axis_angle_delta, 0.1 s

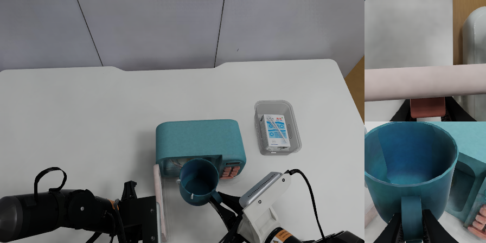R 130 -113 171, 66 56 -50, 63 -78 -4, 13. L 101 33 98, -3 -49 -87, -100 -4 6, 19. Camera 11 -30 720, 49 -3 -87, -6 -100 0

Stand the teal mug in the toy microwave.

right position: -0.4 1.0 -2.4; rotation: 0.06 -0.07 -1.00 7.1; gripper: 0.0
left position: 0.0 0.0 0.0; rotation: 0.92 0.31 -0.25 0.1; gripper: 1.7
